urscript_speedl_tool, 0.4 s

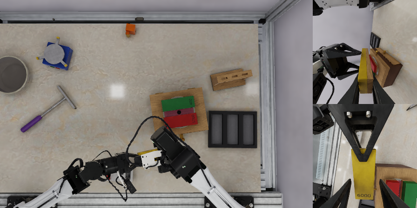R 17 1039 -130, -36 93 -10, -20 2 98, 61. L -44 1049 -145, 96 20 18, -20 98 -4, 23. Camera 1230, 1 100 5, 100 -1 0

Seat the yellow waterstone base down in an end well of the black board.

speedl(in_tool([0.000, -0.001, 0.002, 0.00, 0.00, 0.00]), a=5) # right
rq_move(92) # right
speedl(in_tool([-0.001, 0.001, 0.000, 0.00, 0.00, 0.00]), a=5) # left
rq_move(255) # left
